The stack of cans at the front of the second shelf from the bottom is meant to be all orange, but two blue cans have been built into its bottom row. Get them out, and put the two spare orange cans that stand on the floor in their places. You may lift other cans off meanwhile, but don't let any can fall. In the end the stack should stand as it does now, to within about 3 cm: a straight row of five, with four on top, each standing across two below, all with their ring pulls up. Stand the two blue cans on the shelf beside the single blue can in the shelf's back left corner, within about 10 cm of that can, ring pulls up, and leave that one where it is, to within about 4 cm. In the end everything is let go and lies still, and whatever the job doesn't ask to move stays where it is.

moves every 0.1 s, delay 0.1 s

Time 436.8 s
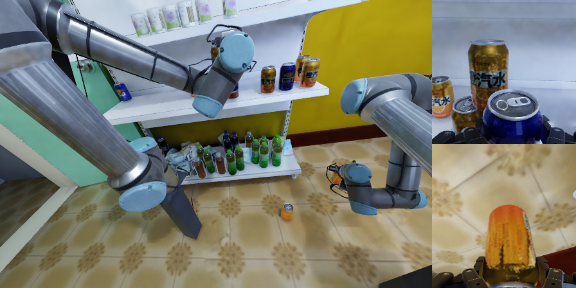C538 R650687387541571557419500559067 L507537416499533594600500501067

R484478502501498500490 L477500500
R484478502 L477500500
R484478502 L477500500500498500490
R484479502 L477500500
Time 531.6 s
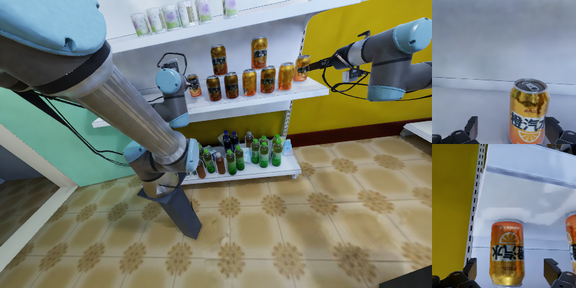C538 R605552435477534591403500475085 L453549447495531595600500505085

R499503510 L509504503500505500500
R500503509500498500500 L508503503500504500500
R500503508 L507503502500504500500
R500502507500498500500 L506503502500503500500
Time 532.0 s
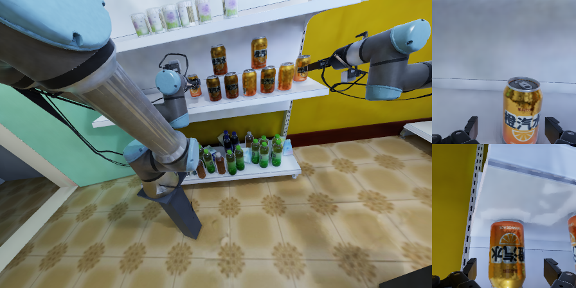C538 R604552437475534591404500473085 L455550447499531595600500501085

R500502505 L505503501
R500502505 L504502501499503501500
R500502505500498500500 L504502501
R500502505 L504502501
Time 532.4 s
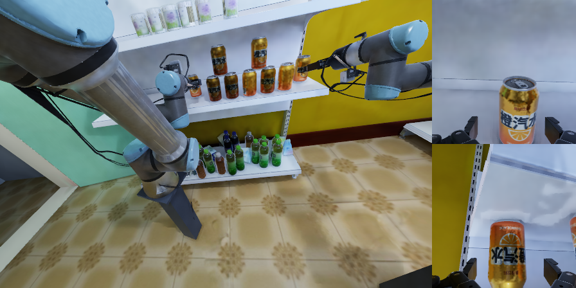C538 R604553439473534590404500472085 L456550448501531595600500499085

R500501505 L504502501500502500500
R500501504 L504502501
R500501504500498500500 L504501502500502500500
R500501504 L504502501
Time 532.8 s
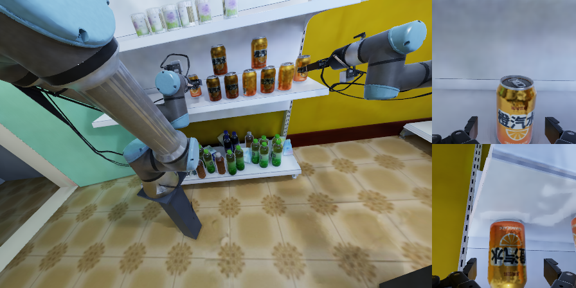C538 R604553440472534590404500471085 L457551448503531595600500497085

R500502504 L504502501500503500500
R500502504 L504502501
R500502505 L504502501
R500502505500499500500 L504502501500502500500
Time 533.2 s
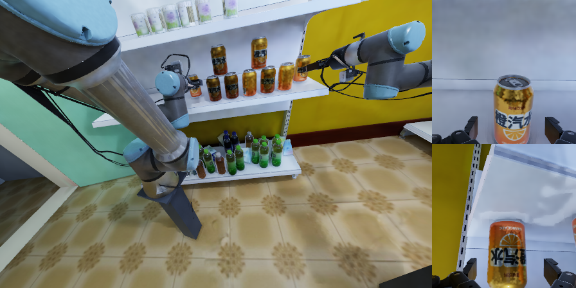C538 R604553441471534590405500469085 L458551448504531595600500495085

R500501504 L503502501
R500501503 L502501501
R500501502
hold
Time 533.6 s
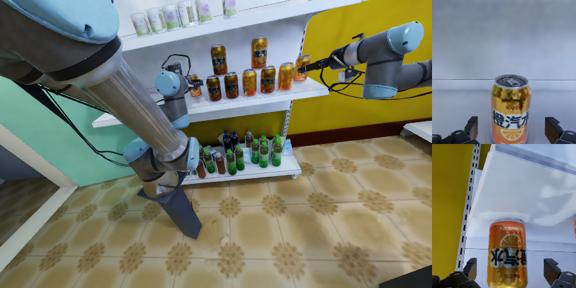C538 R604553441471534589405500469085 L459551448506531595600500494085

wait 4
R499501505 L501502506
R497503510 L501504511
R495504515 L502505516
R493505517 L502505518
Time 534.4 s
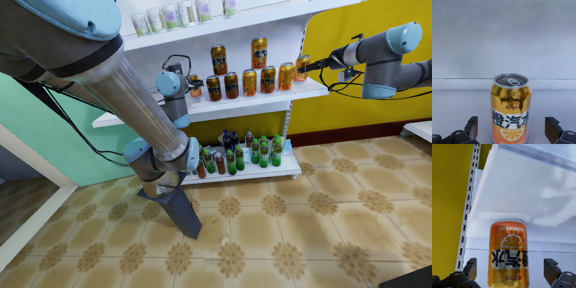C538 R604554443470534589405500469085 L459552450506531595600500494085

R493506517 L502504518
R493505516 L501504517
R494505515 L501503516
R494505513 L501503515
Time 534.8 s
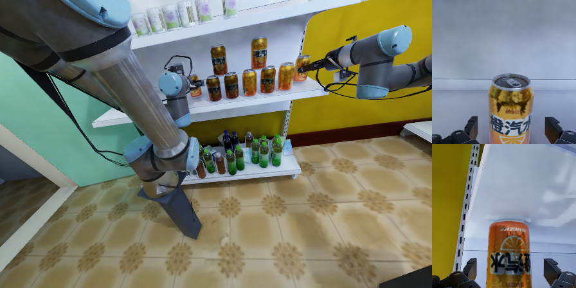C538 R602555447470534589405500469085 L459553454506531595600500494085

R495504512 L501503514
R495504511 L501502512
R495503510 L501502510
R496503509 L501502509
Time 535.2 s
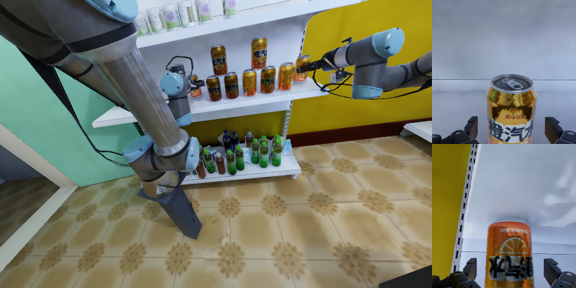C538 R601556450470534589405500469085 L460554457506531595600500494085

R496503508 L501501509
R496502507 L500501508
R497502506 L500501508
R497502505 L500501507
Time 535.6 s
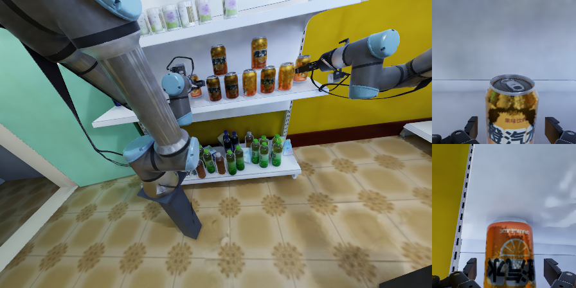C538 R601557452470534589405500469085 L460555459506531595600500494085

R497502505 L500501506
R497502505 L501500505
R497501504 L501500504
R498501503 L501500504
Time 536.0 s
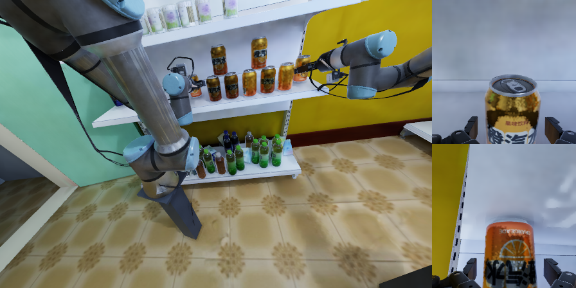C538 R600557453470534589405500469085 L460556461506531595600500494085

R498501503 L500500504
R498501503 L500500504
R498501503 L500500504
R498501503 L500500504
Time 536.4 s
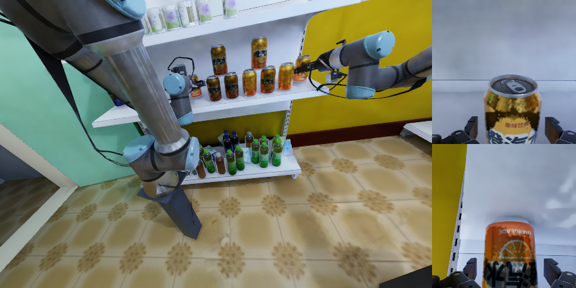C538 R600557454470534589405500469085 L460556462506531595600500494085

R497501503 L500500504
R497501503 L501500504
R497502503 L501500504
R498502504 L501500504
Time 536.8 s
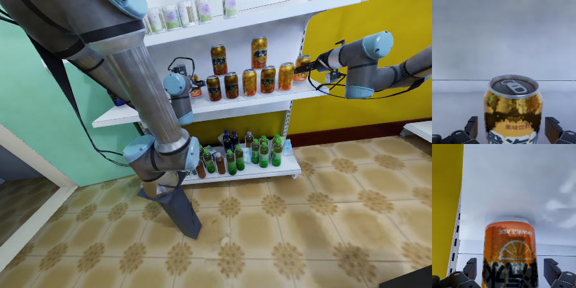C538 R600558455470534589405500469085 L460556462506531595600500494085

R498501503 L500499504
R498501502 L500499503
R498500501 L500499502
R499500501
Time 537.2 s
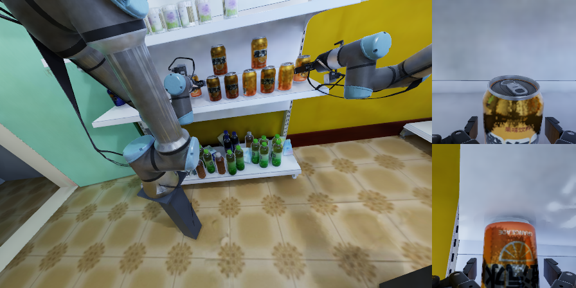C538 R599558456470534589405500469085 L460556463506531595600500494085

R499500500
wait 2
R499500500500500500460 L500499500500501500460
R500500500500500500460 L500499500500501500460
R500500500500500500460 L500499500500501500460
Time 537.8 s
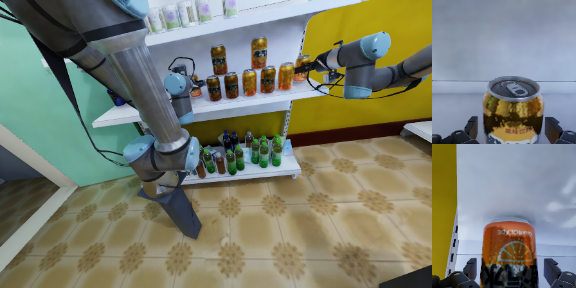C538 R599558456471534589405500469085 L460556464506531595600500494084

hold
R500500500500499500460 L500501499500500500460
R500500500500499500460 L500501499500500500460
R500496500500499500460 L500497499500500500460
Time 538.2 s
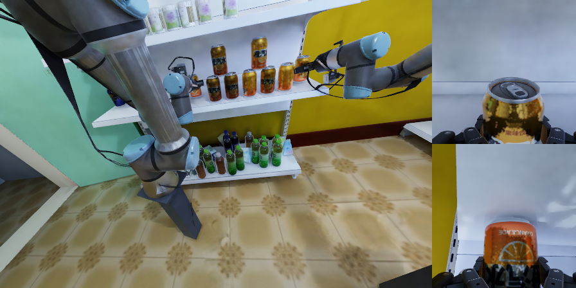C538 R599558456470534589405500469067 L460556464507531595600500493067

R501493500500500500460 L500493500500500500460
R501490500 L500490500
R501486500 L500487500
R501487500 L500489501
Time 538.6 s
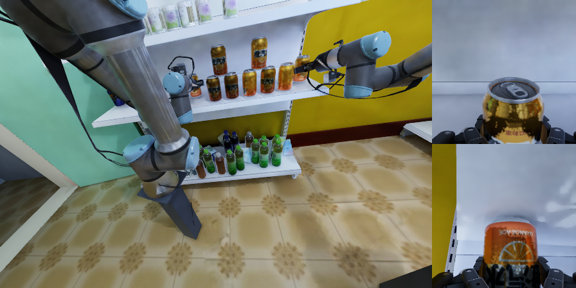C538 R599558456470535589405500468067 L460555463507531595600500493067

R501489500 L500492501
R501493500 L500495501
R500495500 L500497501
R500496500 L500497501
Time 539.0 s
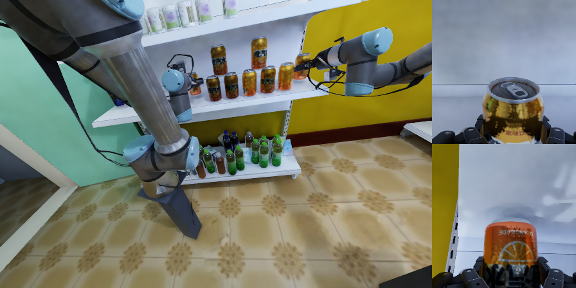C538 R599556456470535589405500468067 L460553463507531595600500493067

R500496500 L500498501
R500496500
R500497500
hold
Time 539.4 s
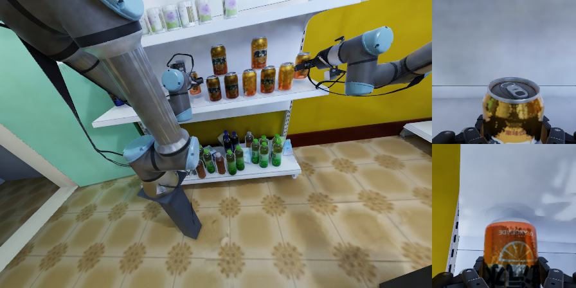C538 R599555456470534589405500468067 L460553463507531595600500493067

hold
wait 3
R500499497 L500498494500499500490
R500496495 L500496489500498500490
R500494493 L500493484500497500490
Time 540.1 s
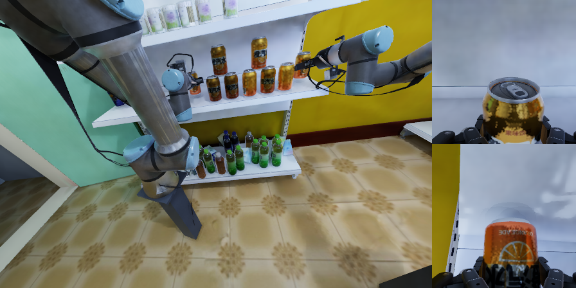C538 R599554456470534589405500468067 L460552463506531595600500493067

R500493491 L499492480500496500490
R500492490 L499491478500496500490
R500492490 L499491477500496500490
R501492489 L499491476499496500490
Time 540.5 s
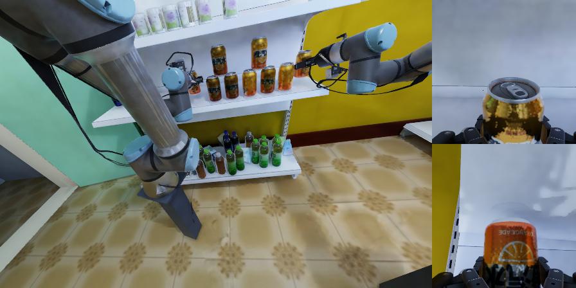C538 R599552454470534589405500468067 L460550459504531595600500496067

R501492490 L499491477499496500490
R501492490 L499491477499496500490
R501492490 L499491477500496500490
R500491490500501500490 L499491477500495500490
